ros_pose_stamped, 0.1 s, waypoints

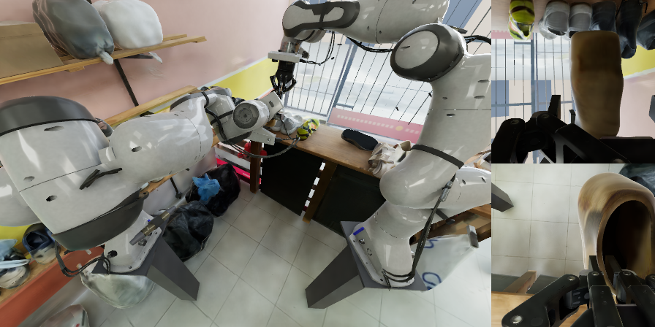R 527 -118 366, -25 15 -95, 46 89 2, 12. L 412 -58 339, 87 -24 -43, 29 96 6, 89. Camera -313 -2 716, 72 5 -69, 5 -100 -2
right_pose: {position: {x: 0.5269, y: -0.1183, z: 0.3658}, orientation: {x: -0.234, y: -0.961, z: -0.044, w: 0.143}}
right_gripper: {position: 0.0124}
left_pose: {position: {x: 0.4124, y: -0.0583, z: 0.3390}, orientation: {x: 0.139, y: 0.834, z: -0.054, w: 0.532}}
left_gripper: {position: 0.0886}

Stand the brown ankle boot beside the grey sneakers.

right_pose: {position: {x: 0.5269, y: -0.1183, z: 0.3658}, orientation: {x: -0.234, y: -0.961, z: -0.043, w: 0.142}}
right_gripper: {position: 0.0000}
left_pose: {position: {x: 0.4727, y: -0.0726, z: 0.3083}, orientation: {x: 0.132, y: 0.835, z: -0.034, w: 0.534}}
